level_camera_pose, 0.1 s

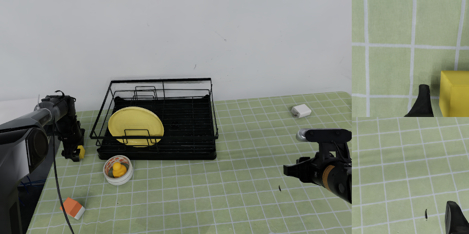R 285 478 275, 7 75 66, 100 -4 -6, 21. L -383 625 437, -13 99 -2, -11 0 99, 59. Camera 651, -4 73 68, 100 6 0
R571619319507575566600496494021 L404656359487599498489500599059

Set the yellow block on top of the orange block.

R571619319507575566600496493021 L404657359486599499490500600060
